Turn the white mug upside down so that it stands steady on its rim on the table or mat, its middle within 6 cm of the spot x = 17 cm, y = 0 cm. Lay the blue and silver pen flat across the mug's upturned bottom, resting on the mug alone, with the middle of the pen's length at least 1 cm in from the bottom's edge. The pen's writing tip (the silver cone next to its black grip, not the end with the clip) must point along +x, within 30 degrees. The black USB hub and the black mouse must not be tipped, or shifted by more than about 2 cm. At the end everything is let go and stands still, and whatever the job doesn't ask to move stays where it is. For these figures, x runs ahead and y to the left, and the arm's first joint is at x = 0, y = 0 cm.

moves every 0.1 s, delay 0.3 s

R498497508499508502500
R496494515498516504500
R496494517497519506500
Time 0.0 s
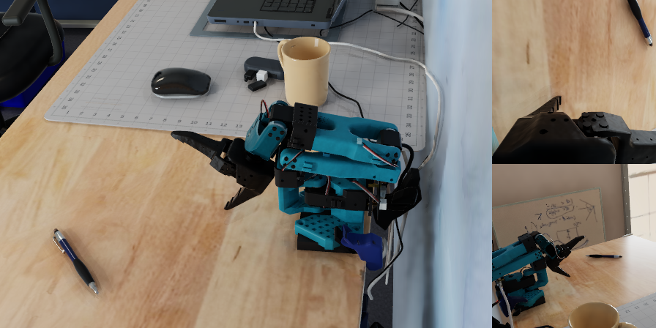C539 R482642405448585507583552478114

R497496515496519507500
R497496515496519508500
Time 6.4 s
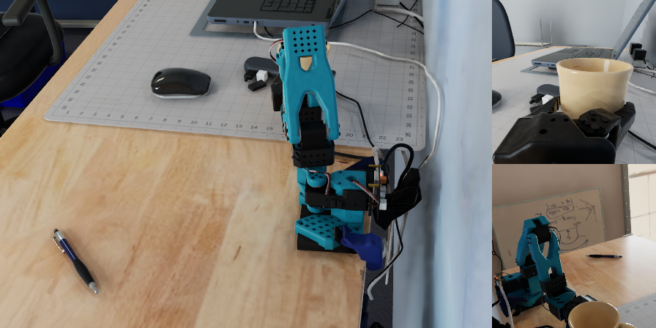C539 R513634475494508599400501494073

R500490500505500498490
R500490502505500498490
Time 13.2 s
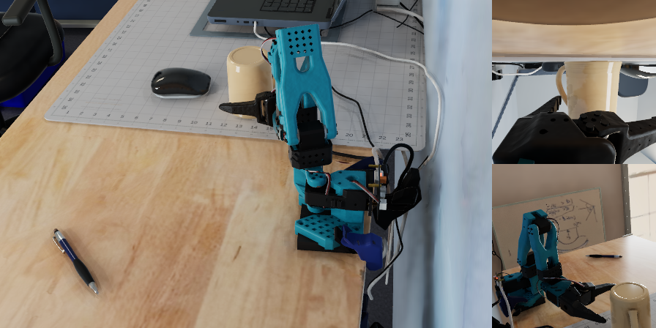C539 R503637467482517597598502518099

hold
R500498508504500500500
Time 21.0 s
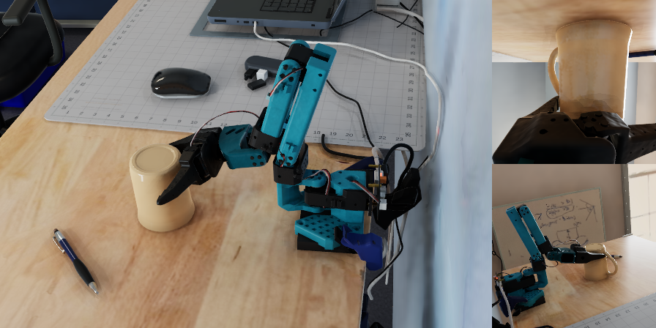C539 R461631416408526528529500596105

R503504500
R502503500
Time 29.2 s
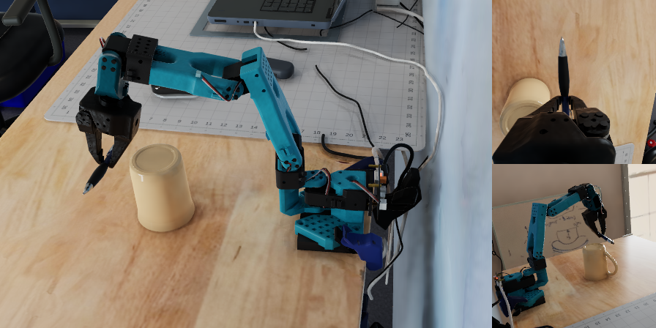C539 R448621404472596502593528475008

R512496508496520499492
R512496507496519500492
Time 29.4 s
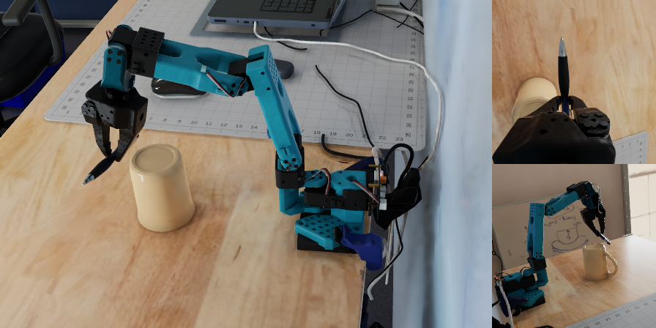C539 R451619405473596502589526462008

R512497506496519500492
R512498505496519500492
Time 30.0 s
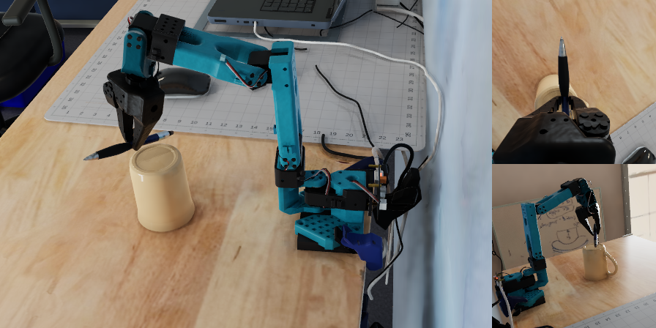C539 R457617408475597503568520430008

R509503503496519498492
R508503502496519498492
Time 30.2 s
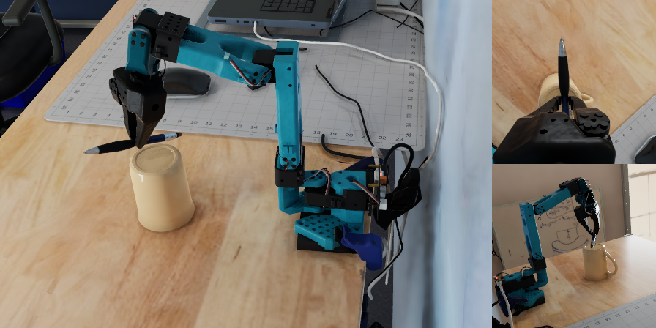C539 R459617409476597504555517418008

R508505502496519497492
R507505503496519497492
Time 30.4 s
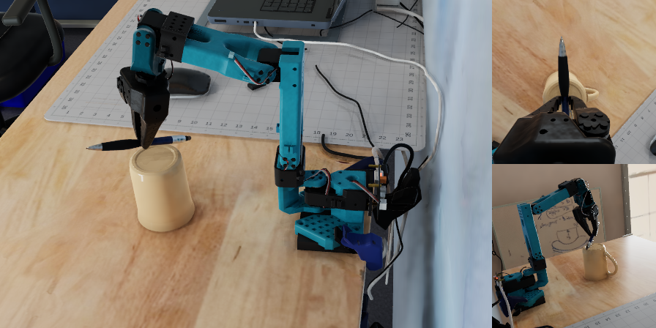C539 R461617410477597504544513411008

R506506502496519497492
R506507501496519496492
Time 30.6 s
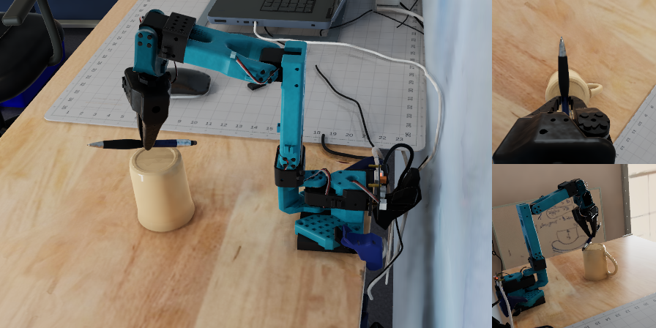C539 R462618410479598503531510406008

R505508501497517496492
R503508501497515497492
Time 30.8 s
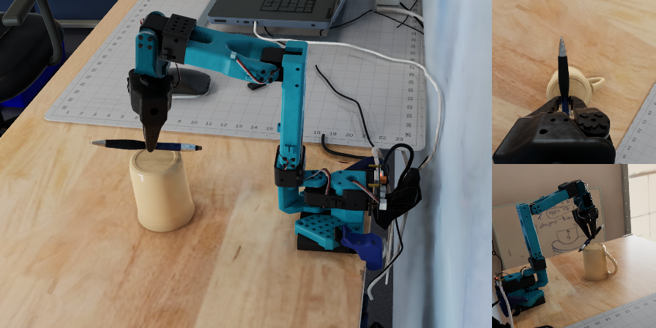C539 R463619410482598503518507402008

R502507502498512498492
R502508502499507496506
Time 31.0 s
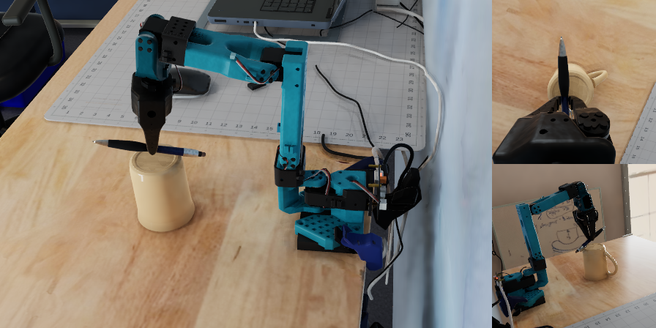C539 R464620410485599503505504400008

R501509501499503493500
R501508501499501493500
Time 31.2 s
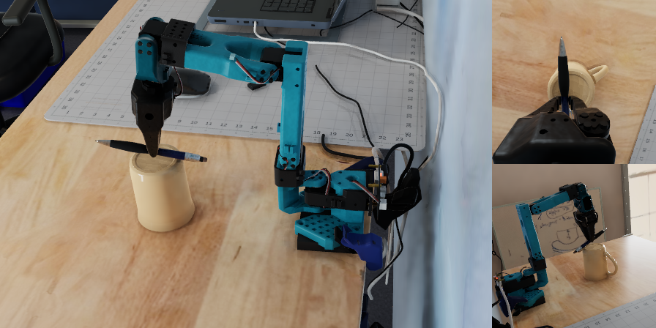C539 R465621410486599503496502400008

R501508501499501494500
R501506501499501496500
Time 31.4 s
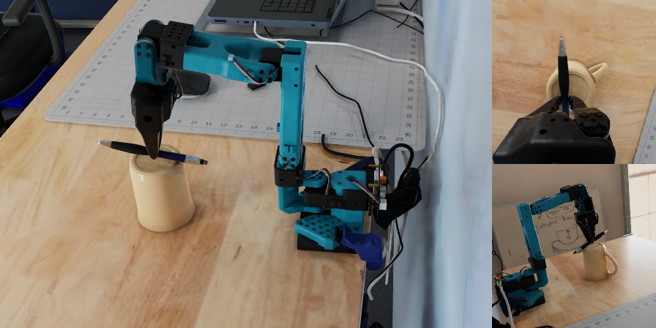C539 R465622411487599502493501400008

R502505501499501497500
R502505501499501497500
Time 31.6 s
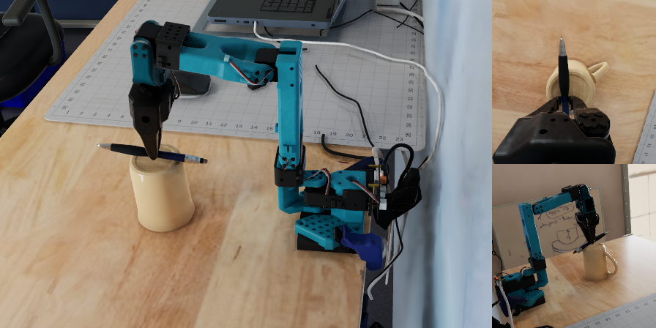C539 R465623411490599502492501400008

R502505501499501497500
R502505501499501497500
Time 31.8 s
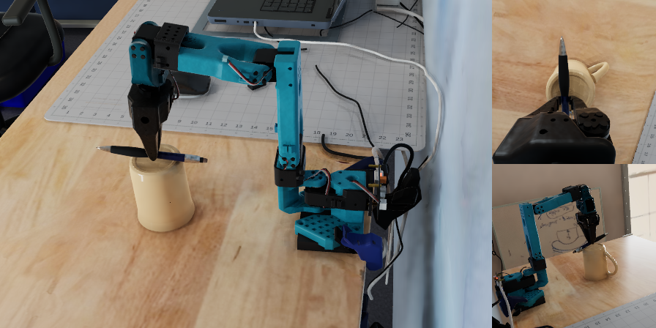C539 R465623411490600502492501400008

R501504501
R501504501
R501503500
R501502500
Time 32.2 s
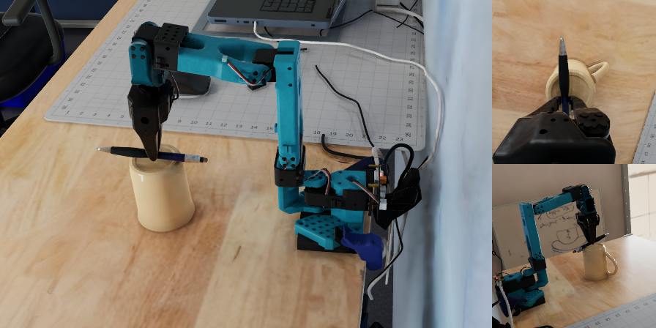C539 R465623411491600502492501400008

R501502500
hold
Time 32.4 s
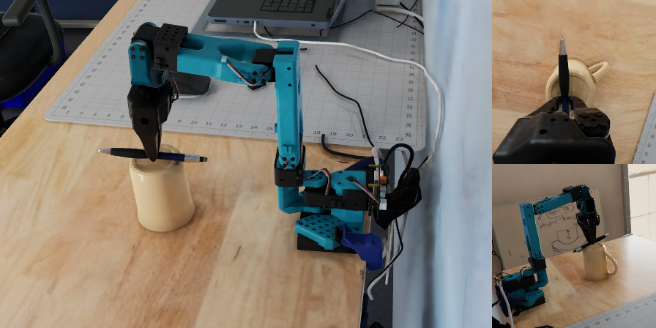C539 R465623411491600502492501400008

hold
hold
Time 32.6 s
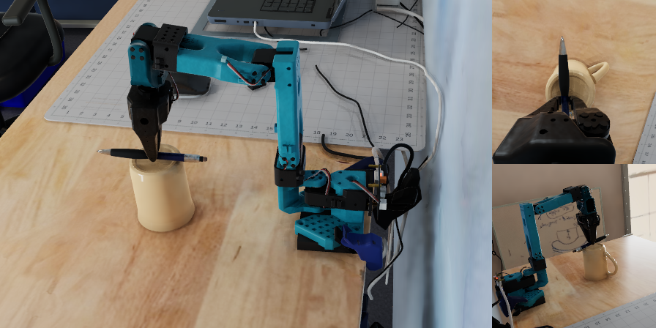C539 R465623411491600502492501400008

hold
R501500500500500500514
R500499500
R498494498501498504508
R499493497501498504500
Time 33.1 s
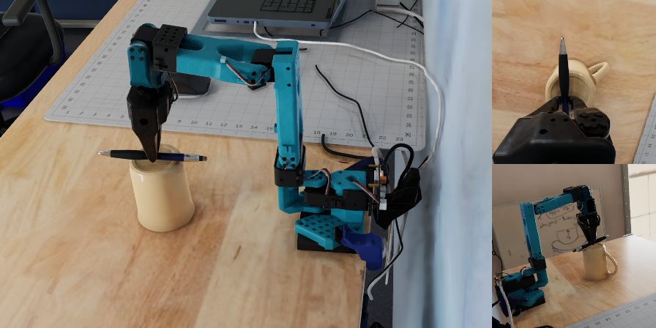C539 R465624411491600502492501400008

R498487496501497508509
R497481495502497513510
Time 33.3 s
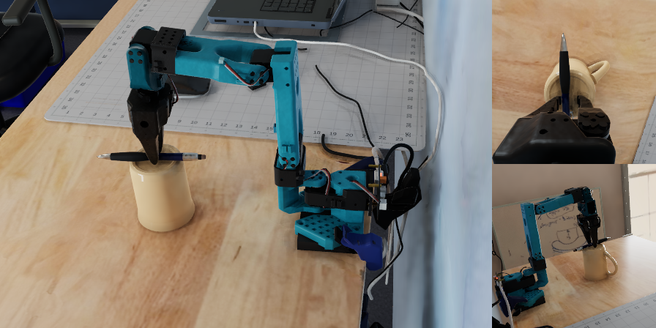C539 R465625411493600502491501400019

R500477496502497515510
R502476496502497515505
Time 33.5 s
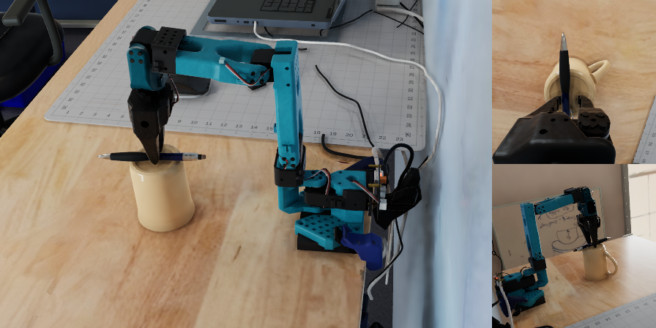C539 R465624411493600502491501400021

R504477496502498515505
R504477496502498515500
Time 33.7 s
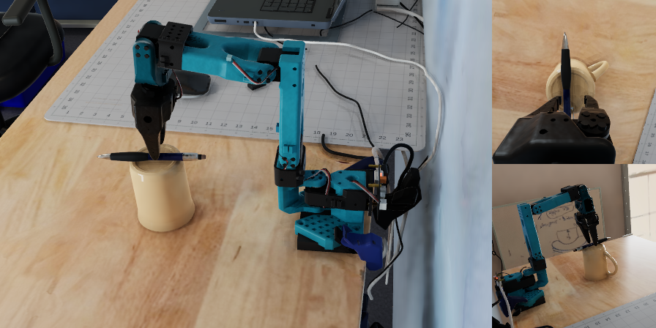C539 R466623411489599502492501400027

R502484497502498511500
R500491497501498506500
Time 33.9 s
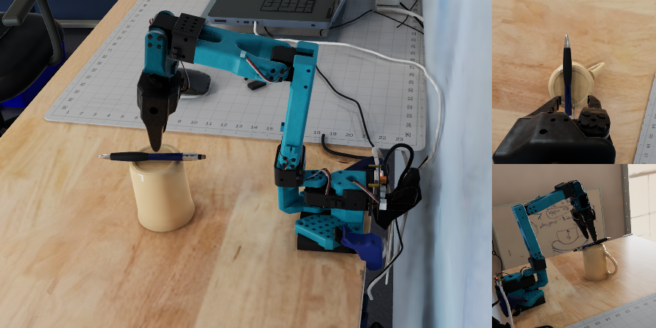C539 R467618410480598504492502400032

R499494497501498504500
R498493498501498505500
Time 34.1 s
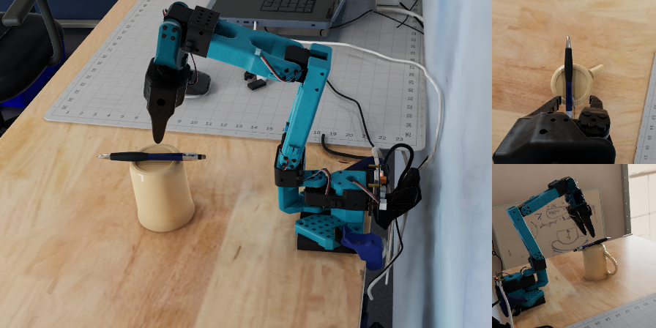C539 R468615410473596504492502400034

R498493498501498505500
R498493498501498505500
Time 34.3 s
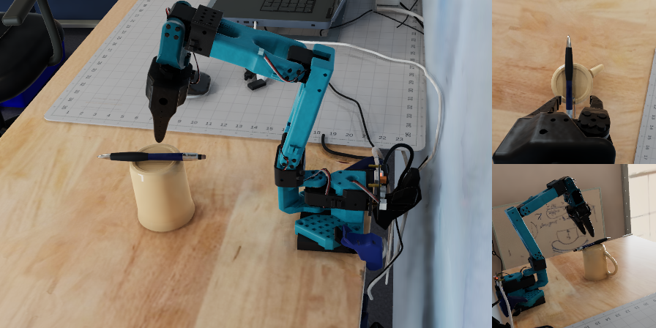C539 R468615410473596504492502400034

R499495499500499503500
R499497499
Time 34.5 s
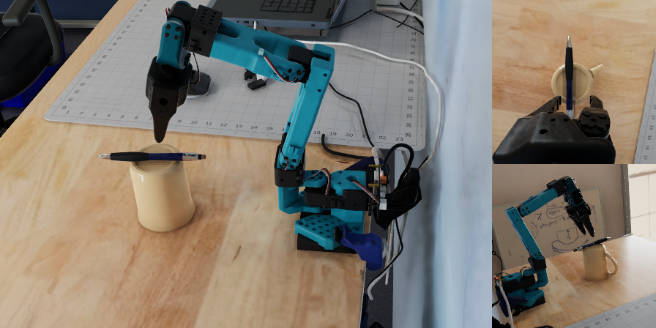C539 R468615410473596504492502400034

R499497499
R499497500
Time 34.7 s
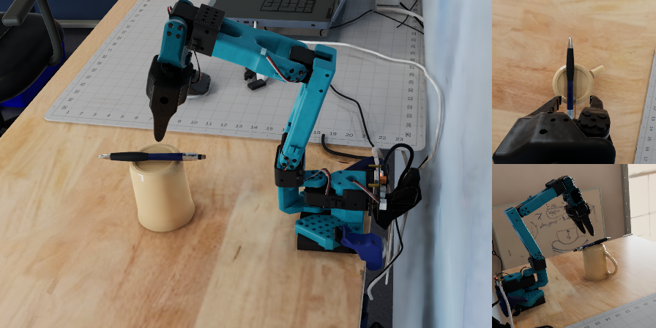C539 R468614409471596504493503400034

hold
hold
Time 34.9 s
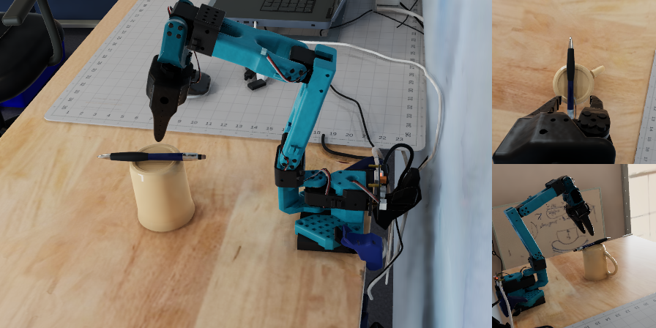C539 R468614409470595504493503400034

hold
hold
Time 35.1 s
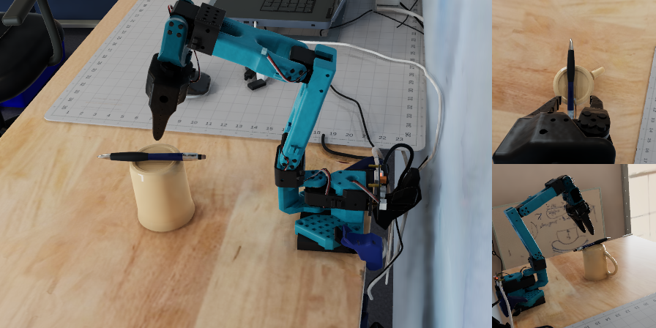C539 R467614409470595505494503400034

hold
hold
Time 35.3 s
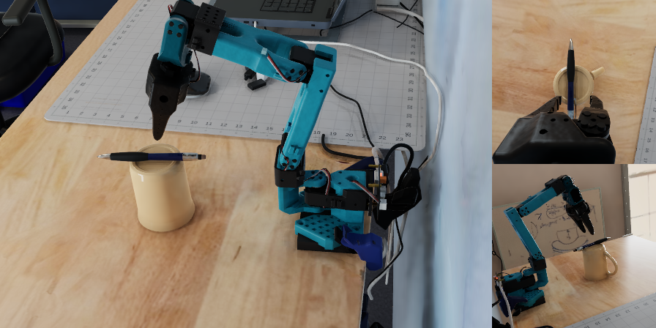C539 R467614409469595505494503400034

hold
hold
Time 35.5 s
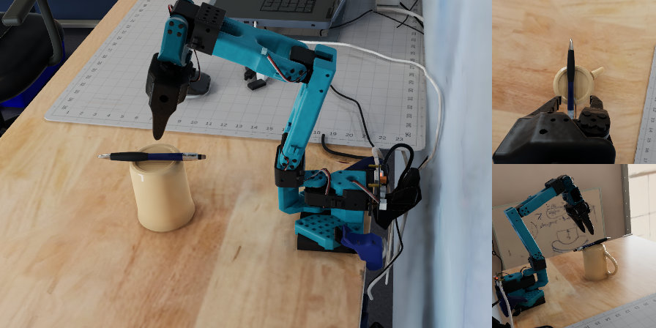C539 R467613409469595505494503400034

hold
hold
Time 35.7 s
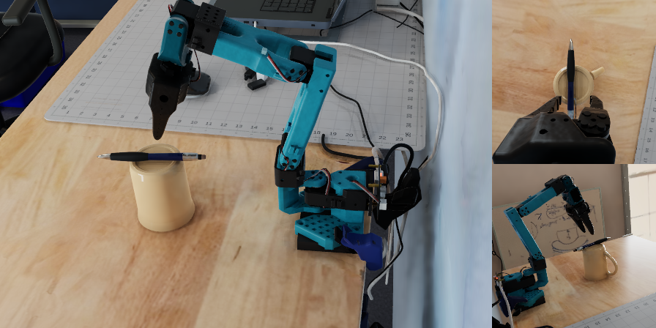C539 R467613409469595505494503400034

hold
hold
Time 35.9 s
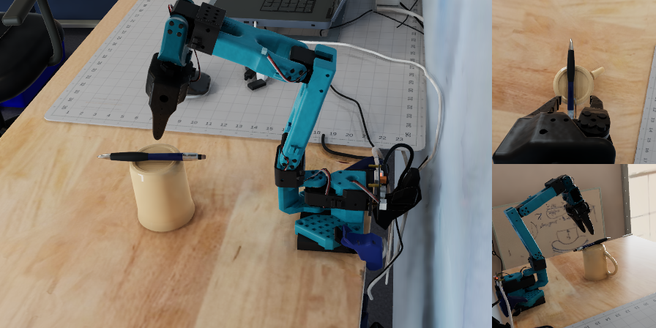C539 R468613409469595505494503400034

hold
hold
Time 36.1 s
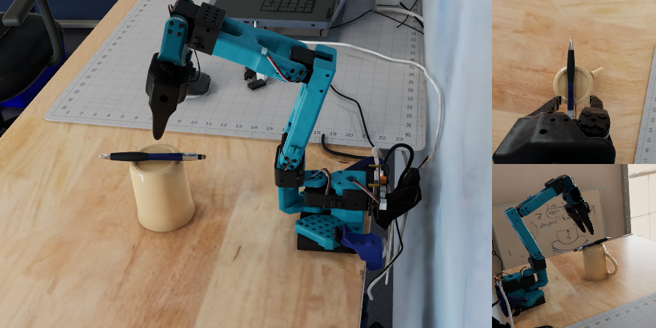C539 R468613409469595505494503400034

done
